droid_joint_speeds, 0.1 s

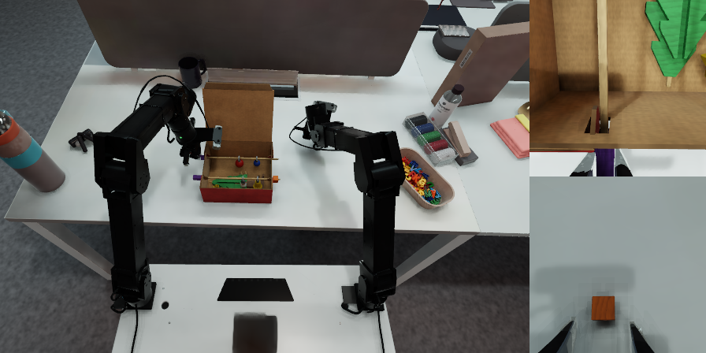R joints 16 126 86 -8 22 21, 549 -214 28, 68 -18 -71, -25 -97 0, 35. L joints -11 119 103 -69 11 80, 404 187 73, 0 -20 -98, -100 1 -1, 11. Camera -182 -1 871, 54 -2 -84, 0 -100 3

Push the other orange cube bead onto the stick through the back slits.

[-0.04, 0.10, 0.07, 0.05, -0.02, -0.02, 0.59, 0.00, 0.00, 0.00, 0.00, 0.00, 0.00, 1.00]
